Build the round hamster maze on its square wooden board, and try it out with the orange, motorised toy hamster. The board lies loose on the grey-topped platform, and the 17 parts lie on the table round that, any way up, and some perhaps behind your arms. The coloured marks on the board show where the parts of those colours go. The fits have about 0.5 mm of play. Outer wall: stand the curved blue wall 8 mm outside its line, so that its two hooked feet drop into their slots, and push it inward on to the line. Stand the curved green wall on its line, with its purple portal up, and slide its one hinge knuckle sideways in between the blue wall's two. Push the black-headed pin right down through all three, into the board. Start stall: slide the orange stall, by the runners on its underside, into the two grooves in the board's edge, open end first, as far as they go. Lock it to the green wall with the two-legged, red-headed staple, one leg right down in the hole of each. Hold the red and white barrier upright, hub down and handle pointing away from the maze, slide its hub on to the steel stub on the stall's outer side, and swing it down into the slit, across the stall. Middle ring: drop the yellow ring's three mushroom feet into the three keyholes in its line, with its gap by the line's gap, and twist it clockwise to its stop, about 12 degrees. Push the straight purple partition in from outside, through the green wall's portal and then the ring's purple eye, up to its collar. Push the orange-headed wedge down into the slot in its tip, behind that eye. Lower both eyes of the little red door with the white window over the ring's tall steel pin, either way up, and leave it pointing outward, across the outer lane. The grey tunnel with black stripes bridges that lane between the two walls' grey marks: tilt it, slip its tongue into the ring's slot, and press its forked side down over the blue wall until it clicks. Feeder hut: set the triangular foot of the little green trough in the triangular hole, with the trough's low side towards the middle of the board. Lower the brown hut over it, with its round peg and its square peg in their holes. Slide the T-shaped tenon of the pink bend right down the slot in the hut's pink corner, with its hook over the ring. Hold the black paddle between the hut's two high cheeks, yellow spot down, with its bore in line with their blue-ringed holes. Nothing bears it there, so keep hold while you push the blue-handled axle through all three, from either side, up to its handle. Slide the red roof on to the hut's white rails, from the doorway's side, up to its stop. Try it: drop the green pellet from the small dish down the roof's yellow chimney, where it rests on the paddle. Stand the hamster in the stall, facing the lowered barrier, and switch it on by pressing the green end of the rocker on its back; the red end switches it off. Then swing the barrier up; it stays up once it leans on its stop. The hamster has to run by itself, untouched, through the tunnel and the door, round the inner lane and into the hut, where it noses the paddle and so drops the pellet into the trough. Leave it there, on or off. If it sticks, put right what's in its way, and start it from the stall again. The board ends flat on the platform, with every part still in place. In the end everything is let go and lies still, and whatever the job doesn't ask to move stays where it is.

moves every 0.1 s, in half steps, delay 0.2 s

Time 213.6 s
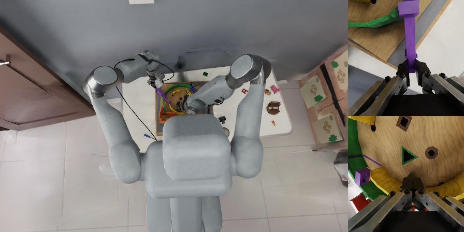C572 R505809361469594515584535458000e577660347 L470800395495600499425496434010e426673336

L506500497
L506500497
L506500497
L506500497
L505500496
L508500493
L512502491
L516502488
L500500500500500500491
L500500500
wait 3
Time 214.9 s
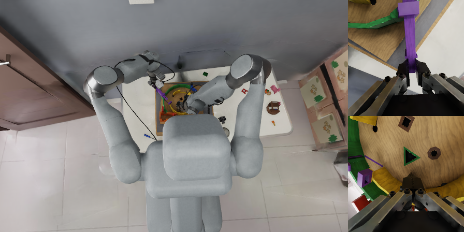C572 R505809361469594515584535458000e577660347 L470800394495600499425496434010e426673336

hold
L499502502
hold
L499500502
hold
L498498499
L498500499
L498500499
L497502501
hold
L499502502
L501502503
L501500503
L501498503
L500498500
L498498499
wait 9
L501500498
L507502495
L509502492
L511502488
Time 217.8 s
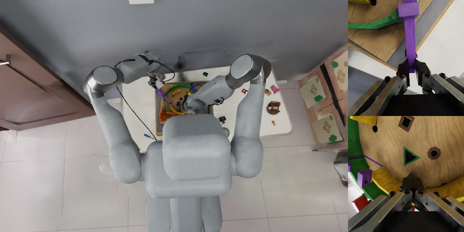C572 R505809361469594515584535458000e577660347 L471800394495600499425496434010e426673336

L500500500
L500500500
hold
hold
hold
